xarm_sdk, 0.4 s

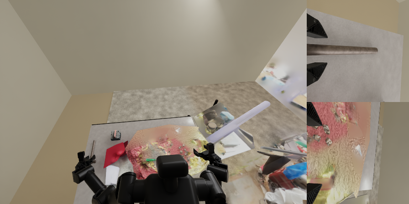R 369 -329 177, 77 24 -60, 28 -96 -2, 103. L 360 723 22, 70 12 -71, 17 -99 0, 49. Camera -117 77 1276, 71 0 -71, -1 -100 -1
right.set_servo_cartesian([369.0, -329.0, 177.1, -178.5, -53.2, 15.2])
right.set_gripper_position(850)
left.set_servo_cartesian([360.1, 723.1, 22.3, -179.9, -45.1, 9.8])
left.set_gripper_position(405)

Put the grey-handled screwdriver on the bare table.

left.set_servo_cartesian([360.4, 723.2, 49.4, -179.6, -45.2, 9.5])
left.set_gripper_position(410)
